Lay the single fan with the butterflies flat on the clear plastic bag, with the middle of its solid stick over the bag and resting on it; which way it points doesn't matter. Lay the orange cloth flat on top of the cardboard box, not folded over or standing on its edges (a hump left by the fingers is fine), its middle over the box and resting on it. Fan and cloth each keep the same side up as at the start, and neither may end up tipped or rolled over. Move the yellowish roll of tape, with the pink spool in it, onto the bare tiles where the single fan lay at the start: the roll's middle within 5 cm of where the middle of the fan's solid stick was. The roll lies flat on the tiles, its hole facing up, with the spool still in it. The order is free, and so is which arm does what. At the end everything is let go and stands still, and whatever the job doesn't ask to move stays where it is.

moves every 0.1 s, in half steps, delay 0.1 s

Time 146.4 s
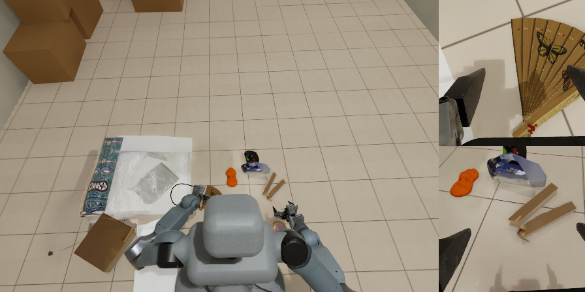C560 R586851353474557578595501530102e619757220 L465884379516586549595500469078e403794274

hold
hold
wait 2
L500530500500502502480
L500560500498502502480
L500574496498500500483
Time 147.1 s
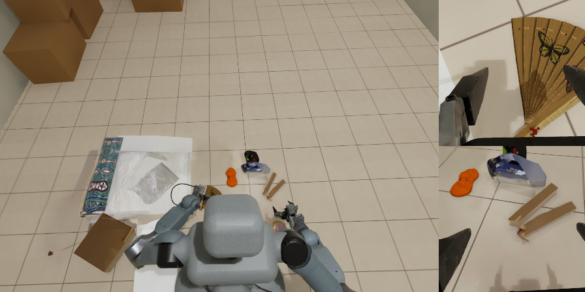C560 R586851353474557578595501530102e619757220 L465888380516586549595501468067e403794275

L498568500500500500493e502500532
L498556498e498496534
L494544498
L498524498498500502460
L502510498498500500460
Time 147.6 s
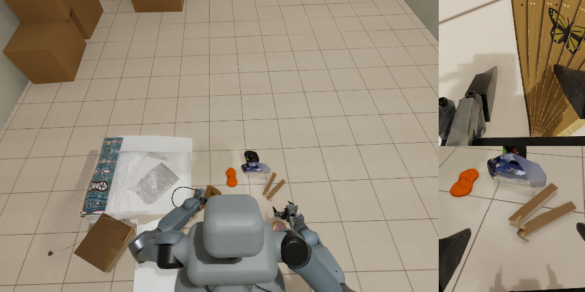C560 R586851353474557578595501530102e619757220 L465901380515586548595501468050e405795280

L504500502500500500460
L502500500500500500475
L502500500500500500482
L504500500500500500482
L502500500500500500482
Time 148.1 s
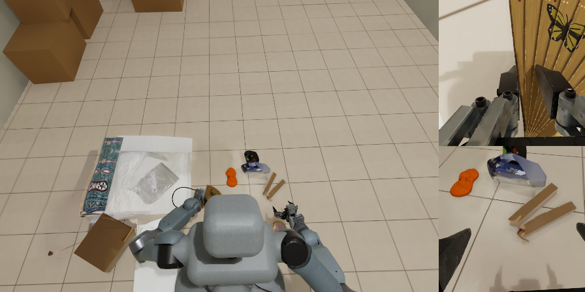C560 R586851353474557578595501530102e619757220 L465902380515586548595501468019e405795281

L496480502
L488460503
L486446507e462470508
L488446505e459466514
L496466506
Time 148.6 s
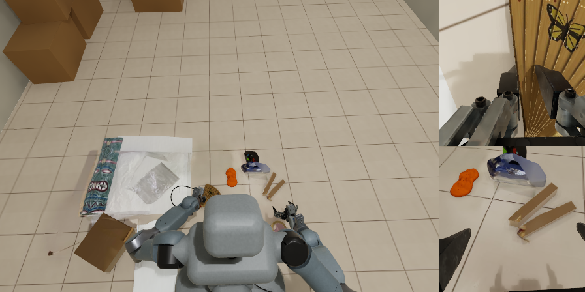C560 R586851353474557578595501530102e619757220 L463895380515587548595501469019e401792281

L504486504
L504498498
hold
hold
L476500507500496500508
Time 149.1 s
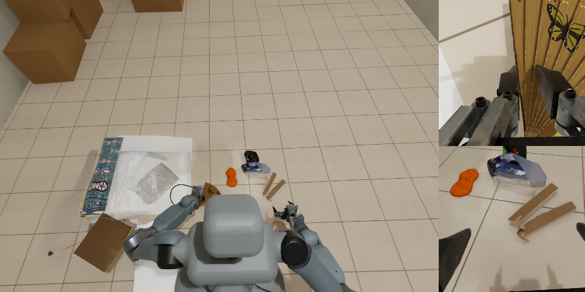C560 R586851353474557578595501530102e619757220 L462892380515586548595501468019e398789282

L451500513500492500500
L429500520500488500500
L425500518500486500500e472472506
L425502518500486500500e471472508
L423500520502488502500
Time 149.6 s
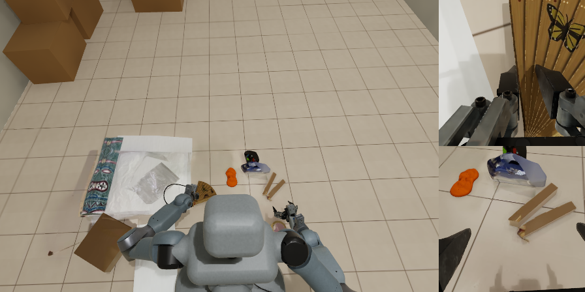C560 R586851353474557578595501530102e619757220 L450892384512586549597500477019e394786282

L427500520502488502500
L425500520500488502500
L425502518500486500500
L421498522500486500500
L423500520500486500500e483478511
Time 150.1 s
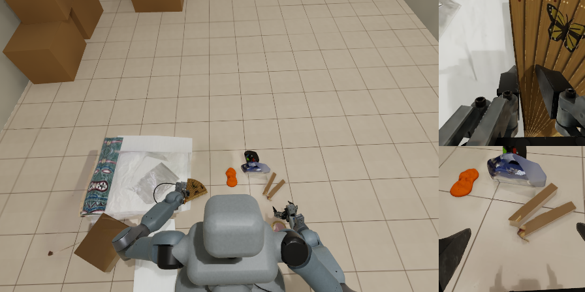C560 R586851353474557578595501530102e619757220 L432892388506586550599500487019e390781282

L423500520500486500500e483478513
L423500520500488502500
L425500520500488502500
L425498522502486500500
L423498522502486500500
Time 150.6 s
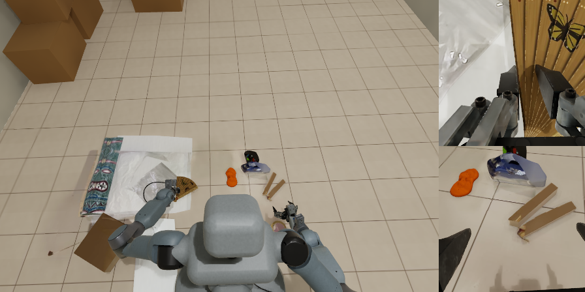C560 R586851353474557578595501530102e619757220 L414892393501586550600500498019e388778284

L421498520500486502500
L421498522500486502500
L423498522500486500500
L423498518500486500500
L421498520502486500500
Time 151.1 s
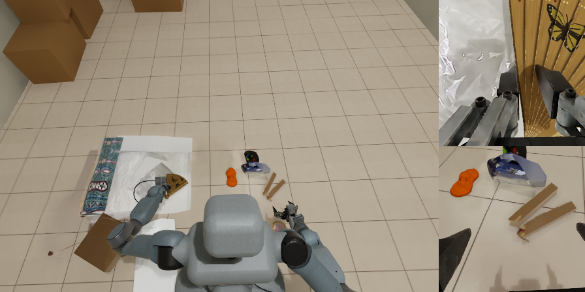C560 R586851353474557578595501530102e619757220 L397891397495586550600500510019e387777286

L421500520500486500500
L425502518500488502500
L457500512500492502500
L470514508e501496518
L475522509e507500522
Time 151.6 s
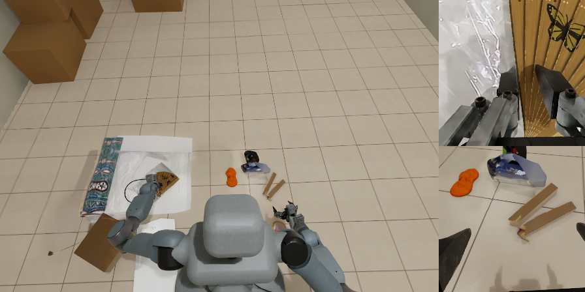C560 R586851353474557578595501530102e619757220 L382892401490586550598500519019e388776289

L468524504
L472520504500498500500
L482514503
L486512503
L488512503
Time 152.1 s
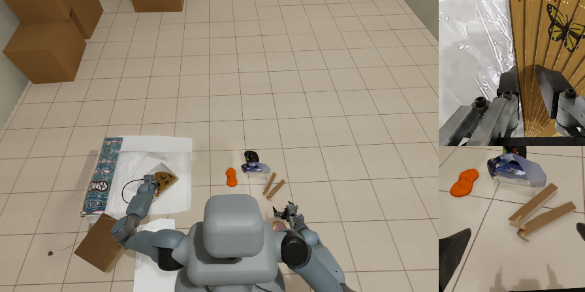C560 R586851353474557578595501530102e619757220 L377896403490586550598500519019e389777293

L490514501
L488514501
L490514501
L490510501
L494504502500498500526
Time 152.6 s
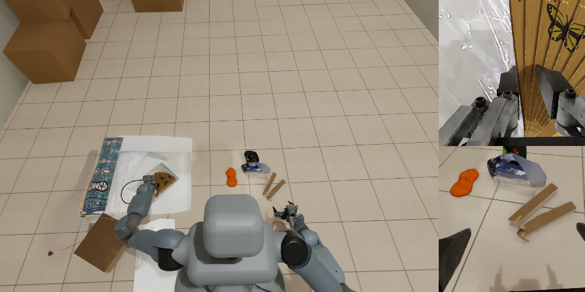C560 R586851353474557578595501530102e619757220 L375900403490586550598500519019e391779296

L496502502500498502526
L500500502500500500519
L502500500500500500505
hold
hold
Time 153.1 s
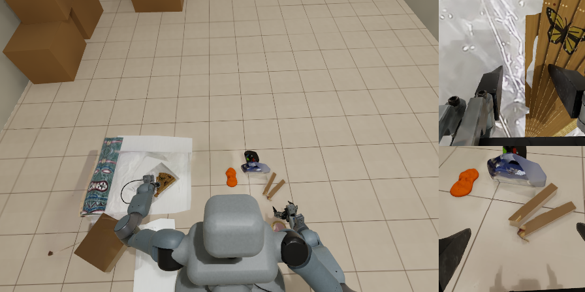C560 R586851353474557578595501530102e619757220 L374900403489586550598500520045e391779296

hold
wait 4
L500476500
L498452500
L516434507502502500506
L538434506502502498506
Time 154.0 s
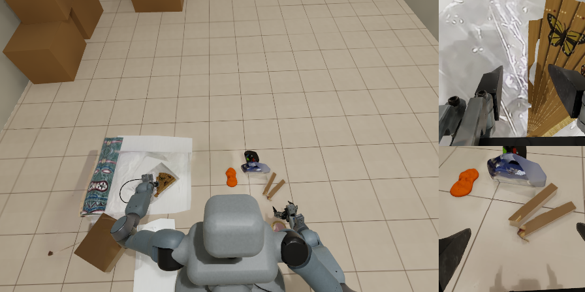C560 R586851353474557578595501530102e619757220 L373894403488586549598501521045e389776294

L546446506502504496505
L554456507500504498505
L562462505
L574462508
L574476506500504498505e496492506
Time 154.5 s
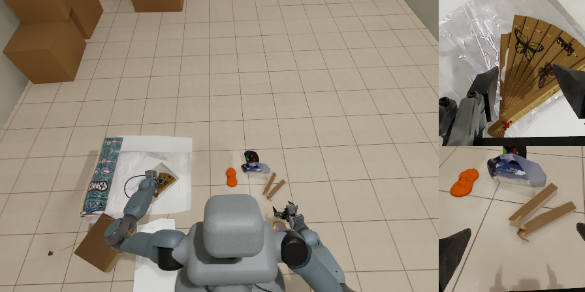C560 R586851353474557578595501530102e619757220 L383883404489587549598501520053e385772289

L576490506500504500505e501498512
L576498508
L582502508500504498505
L580504508
L580506508
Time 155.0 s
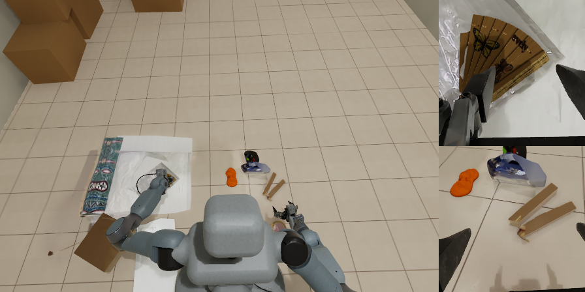C560 R586851353474557578595501530102e619757220 L402880405490587549598501518061e386774291

L580506508500502498505
L580504508e517512525
L578504508e517510527
L580504508500504500505
L582506506
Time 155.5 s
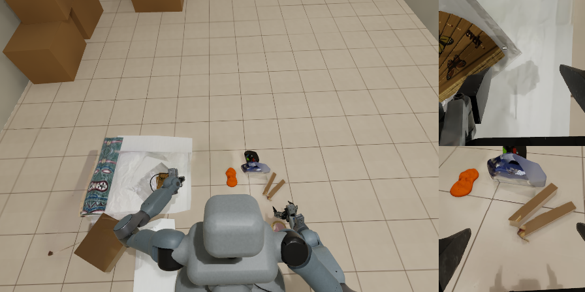C560 R586851353474557578595501530102e619757220 L420882406491587549599501517067e392779296

L578506506
R502504496500500500495 L576506508500504498500
R504510494498498500495 L578506508
R505514490 L574504508
R509520484496496498488 L574506506500502500508e530512532
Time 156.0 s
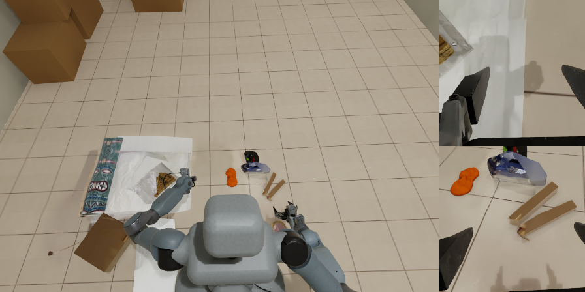C560 R587852352474558577595501531098e619757220 L439884407492587548599500515070e400785301

R511528479494496498489 L574506508500502500508e532510534
R513532475494496496492 L574506508498502500505
R513536473492494496485 L576506506498502500505
R514538471492492498487 L572506508
R518540471492494498491 L572508508
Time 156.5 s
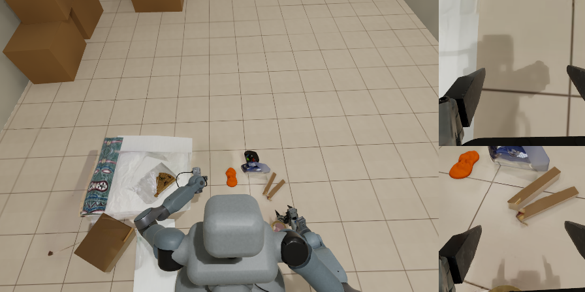C560 R590859347472562573594501535080e621755221 L458885408493588547599501514079e409789307

R518540469492494496484 L572508508500502500505
R516540471492494496486 L572506508
R516538471492494496490 L570506508
R516538471492494498484 L572506508500502500505
R515538473494494498486 L572508506e547504529
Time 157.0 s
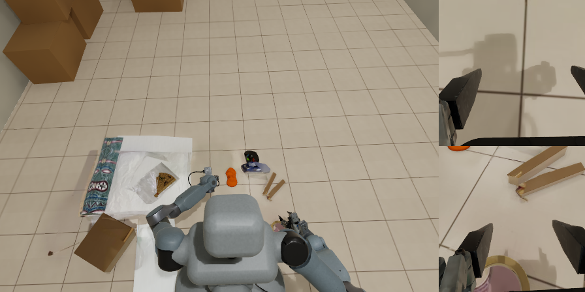C560 R594869340470568567592500540060e623755223 L476887409494588547599500512086e422794312

R517538473494494496491 L570506508
R516540471492494496485 L570506508500502500500
R515538473492494498486 L572508508
R515538473492492498490 L568508508500502500500
R515534477494494496487 L568506506500502500508
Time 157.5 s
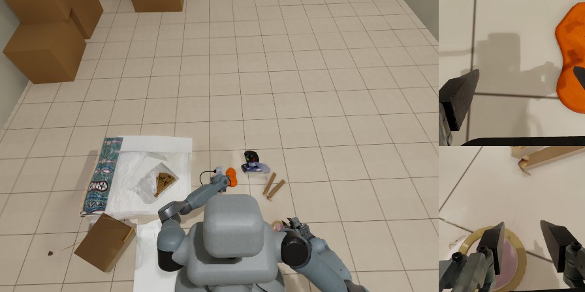C560 R597878333468572561589501545037e625755225 L495889410495588547599500511089e434796318

R513528481496496496489 L558506507500502502508
R509522482496496498492 L550504507500502502505
R509518486 L538504508
R506514492498498500500 L524502507e521488521
R504510494 L520502505e515486521
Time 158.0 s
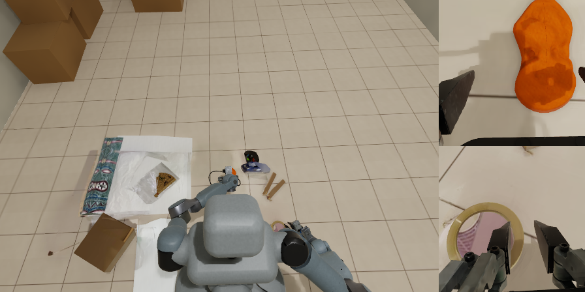C560 R600884328468575558588500548025e626756227 L508891411496588546600500509097e446796321

R502506496498498500500 L518500507
R502506496 L520500503
R502506496 L518500503
R500506494 L514502503
R500504496498498498500 L514500505
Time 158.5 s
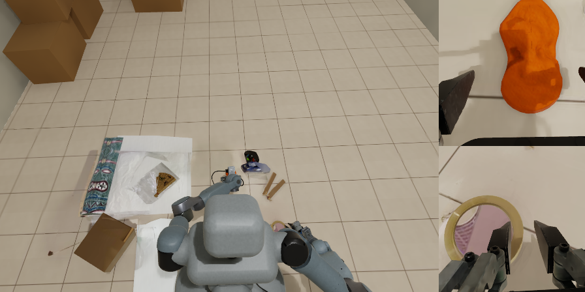C560 R601886327468576557587501549025e626757228 L512891411495588547600500509097e449794324

R500504498 L514500505e509488517
L512498505e503486518
L504496506
L502498504
hold
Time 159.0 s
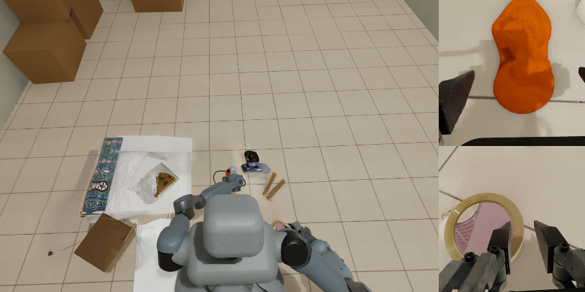C560 R601886327468576556587500550025e626757228 L515891412495588547600501509097e451793326

hold
hold
hold
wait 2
R500504500 L500502498
R500506500 L500506496498502500500
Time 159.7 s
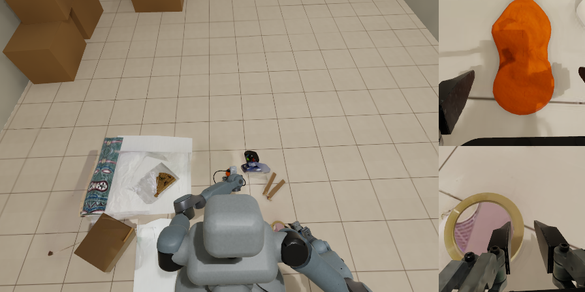C560 R601886327468577556587500550025e626757228 L515891412495588547600501509097e451793326

R502510500 L500510492
R502514500 L498514492
R500512500 L498512492
R498512502 L499514488
R496512504 L501514488e498496504
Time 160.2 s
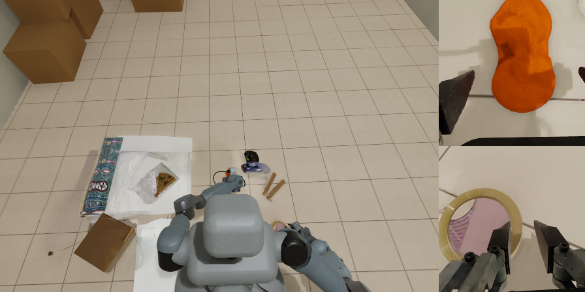C560 R601889327468577556587500550025e626759229 L515893411496589546600500509097e451793326

R496512504 L501514488e498494506
R496512504 L496510494
R496512504 L496510496
R496512504 L496512494
R496512504 L499514490
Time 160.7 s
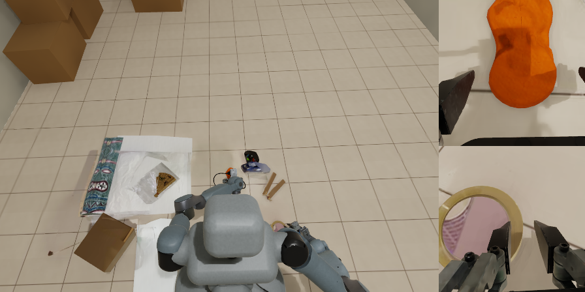C560 R601892328468577556587500550025e625762230 L515896409496589546600500509097e451793327

R496512504 L501516490
R496512504 L501514490
R496512504 L498514494498500500495
R496512504 L498516496498500500495e504496506
R496510504 L496516498
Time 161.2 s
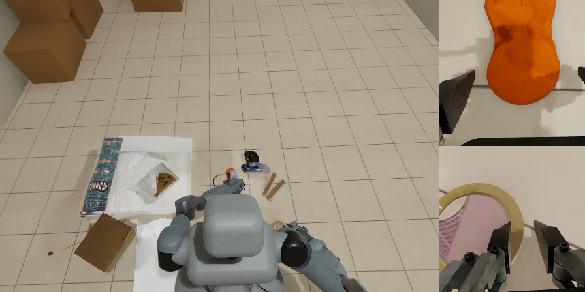C560 R600895329468577556587500550025e624765231 L516899407496589546600500509094e452793326

R498508502 L496512502
R498506502 L498512500
R498504502 L500512500
L498514500
L498514498
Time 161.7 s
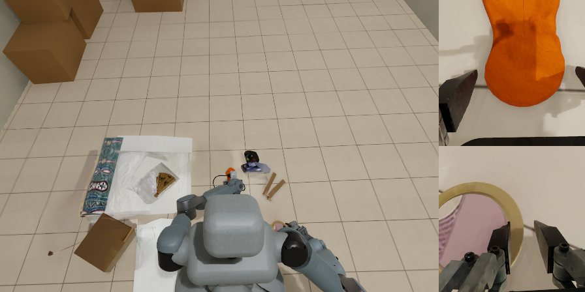C560 R600897330468577556587500550025e623766232 L516902407496589545600500509092e454793327

L496514498
L498514496
L498514496
L498514496
L498510498
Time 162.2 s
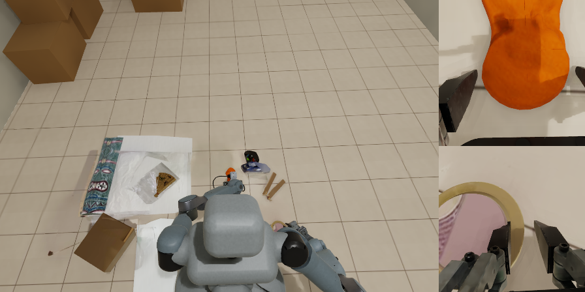C560 R600897330468577556587500550025e623767232 L516905407496589545600500509092e456793326

L498508498
L496506496e500494506
L500500500
hold
hold
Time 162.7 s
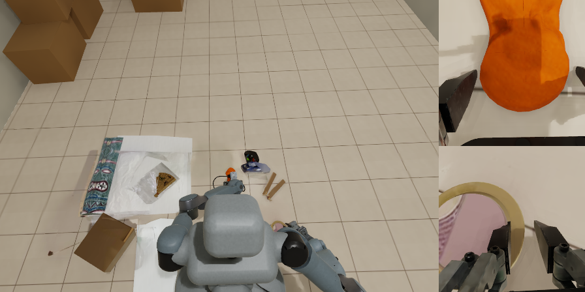C560 R600897330468577556587500550025e623767232 L516905408496589546600500509092e456792327

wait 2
L496496500502498500495
L492492500502498500495
R500500500500500500475 L494496498500500500495
R500500500500500500475 L498500498500500500495
R502500500500500500485 L500500498500500500495
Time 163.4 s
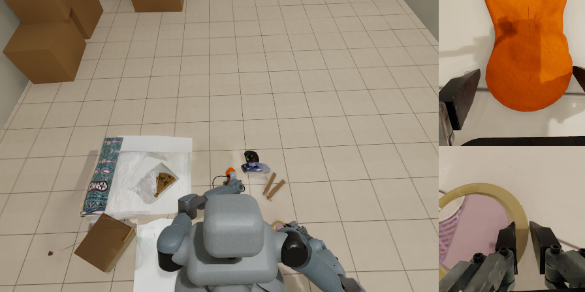C560 R600897330468576556587500550010e623767232 L515904408495589546600501509086e455792327

L500500498500500500495
L502500498500500500495
L500500498500500500495
L500500498500500500495
L500500500500500500495
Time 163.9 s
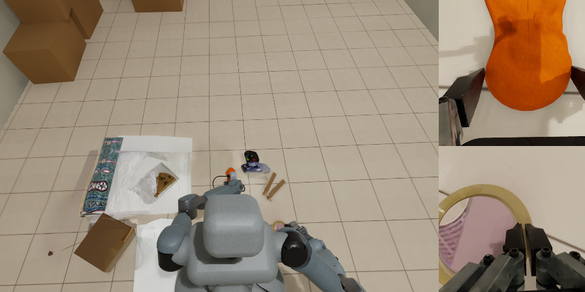C560 R600897330468576556587500550004e623767232 L515904408495589546600501509078e455792327

L498502502500498500495
L498500502500498500495
L500500500500500500495
L500500498500500500495
L500502500500500500508
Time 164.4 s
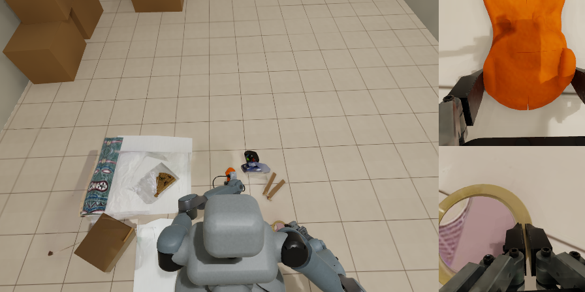C560 R600897330468576556587500550004e623766232 L515904408495589546600500510074e455792327

R500494500 L498488498
R500488500 L496474496
R498478502 L494450496
R494470506 L496430496
R494472506 L502434500
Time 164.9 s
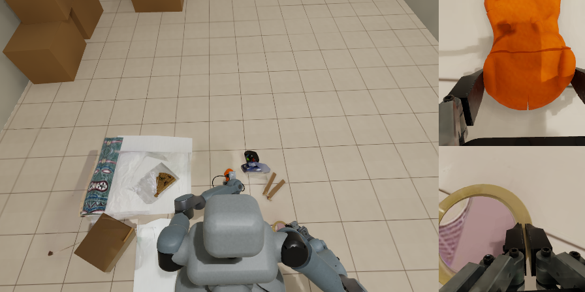C560 R601895329468577555587500550004e624765231 L512898406494589545599502510074e450792327

R494476504 L506442500
R494478504 L502450498
R494480504 L498454502
R494482504 L502462500
R494486504 L502470500
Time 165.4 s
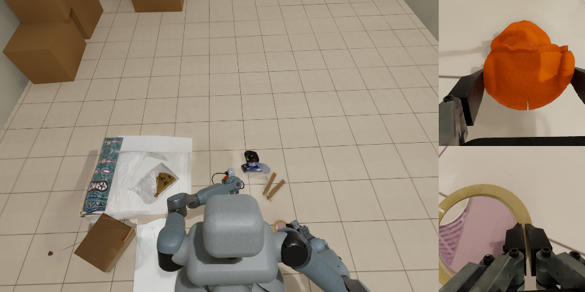C560 R601890329468577555587500550004e625761230 L511886405494589546600501510074e442790328

R494488504 L502476502
R494488506 L500480502
R494488504 L500480502
R494488504 L500482502
R494488504 L502480502
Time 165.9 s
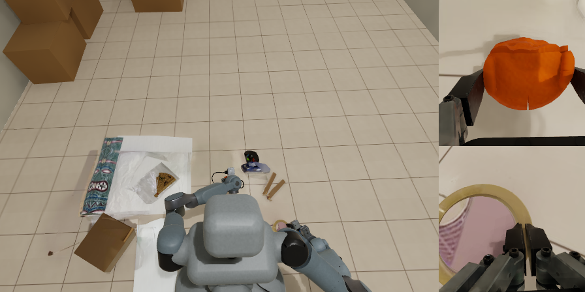C560 R601888329468577555587500550004e626759230 L511882405495589546600501510074e439789328

R494490506 L500482502
R494492506 L500488504
R494494504 L502494504
R496494504 L502496502
R496494504 L502496502
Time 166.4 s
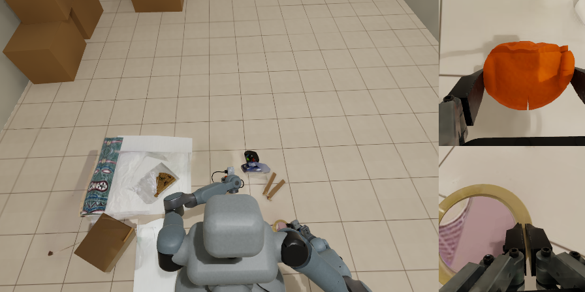C560 R601888329468577555587500550004e626759229 L510880405495589546600501510074e438789328

R494494504 L502496502e498492508
R496496502 L502496502
R498498502 L500496504
hold
hold
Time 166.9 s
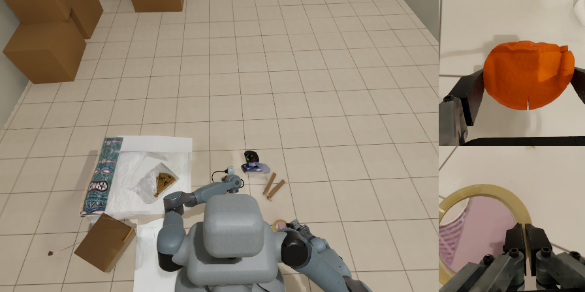C560 R600887329468577556587500550004e626759229 L511879405495589546600501510074e437788329

R494500504 L490492495
R488500507 L478484491
R475500511500498500497 L461472482
R465500514500496500497 L453464473
R467500514 L461468474
R467500516500496500497 L466466470
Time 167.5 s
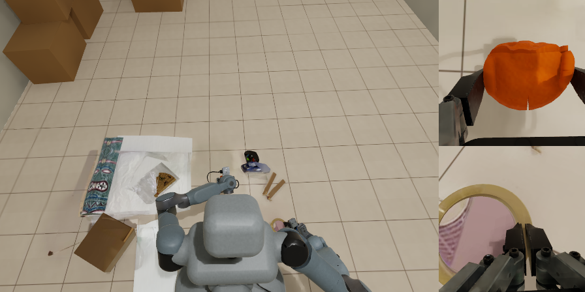C560 R596887332467577555586500551004e626760230 L502873402494588546599501510074e428786327

R463500516500496500497 L458462468
R457498520502496502497 L450462469
R457500520500494502497 L454460467
R459500518 L454460467
R459498520502496500497 L454460467
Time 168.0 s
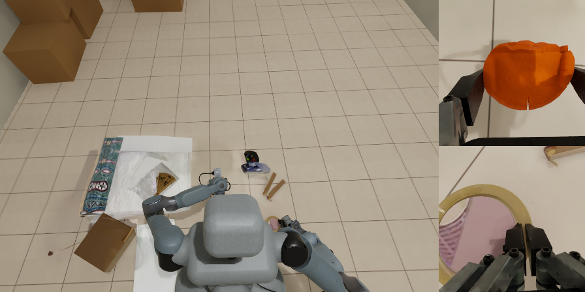C560 R587887336465577554584501554004e625764232 L489864395494588546599501510074e413782322

R457498520502496500497 L452460469
R457500518500494500497 L452460467
R457498520 L452460469
R457498520500496502497 L452460467
R457500520500496502497 L450460467
